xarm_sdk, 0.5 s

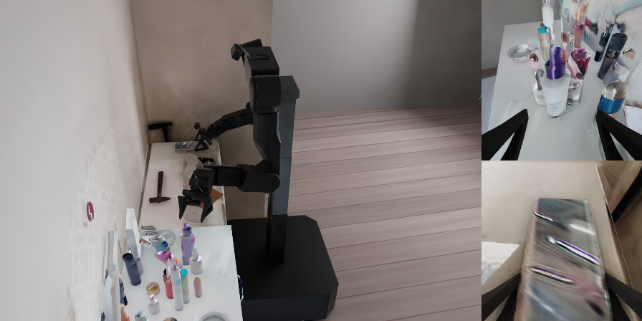R 410 -378 13, 78 3 -63, 3 -100 0, 87. L 415 535 289, 28 88 -38, 95 -31 0, 74. Base. Camera 345 1659 1292, -8 -82 -56, -100 9 0
right.set_servo_cartesian([410.3, -377.9, 12.6, -179.9, -51.1, 1.9])
right.set_gripper_position(735)
left.set_servo_cartesian([415.3, 535.1, 288.6, -180.0, -67.9, 72.1])
left.set_gripper_position(631)
base.move(0.0, 0.0, 0.0)

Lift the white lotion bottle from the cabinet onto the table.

right.set_servo_cartesian([409.4, -380.0, 12.0, -180.0, -50.7, 2.0])
right.set_gripper_position(850)
left.set_servo_cartesian([414.9, 535.8, 288.5, -179.9, -68.0, 72.2])
base.move(-0.3, 0.0, 0.0)
